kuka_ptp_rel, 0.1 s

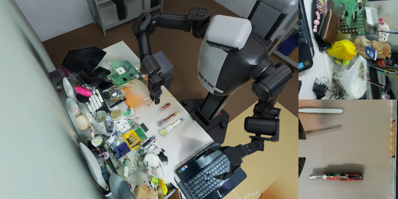R joints -82 -56 107 -115 29 -25 67, 327 -184 65, 0 0 -100, -1 100 0, 29. L joints 19 10 29 -153 -13 73 -55, 380 337 194, 78 -22 -58, -27 -96 0, 92. Camera 701 301 1085, -30 -43 -85, -82 57 0

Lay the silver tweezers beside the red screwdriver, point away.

R: PTP_REL {A1 -0.26, A2 -1.78, A3 0.23, A4 0.00, A5 0.71, A6 -1.62, A7 -0.81}
R: GRIP(27.5)
